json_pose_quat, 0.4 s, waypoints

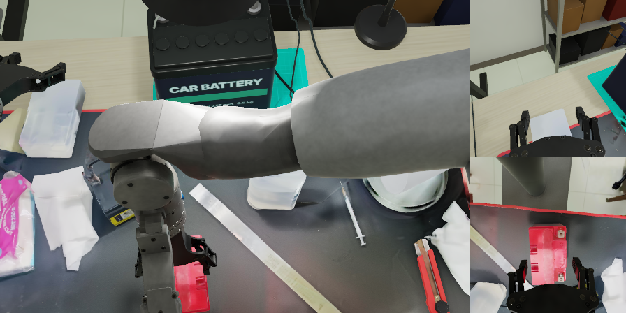R 237 100 123, -26 -3 -96, -12 99 0, 72. L 574 335 142, 79 -22 -57, -27 -96 1, 72. Camera 121 22 823, 38 -1 -92, -2 -100 0
{"right": {"position": [0.237, 0.100, 0.123], "rotation": [0.133, 0.059, -0.989, 0.009], "gripper": 0.072}, "left": {"position": [0.574, 0.335, 0.142], "rotation": [0.066, 0.879, -0.117, 0.458], "gripper": 0.072}}

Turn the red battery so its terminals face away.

{"right": {"position": [0.237, 0.098, 0.090], "rotation": [0.129, 0.055, -0.990, 0.009]}}
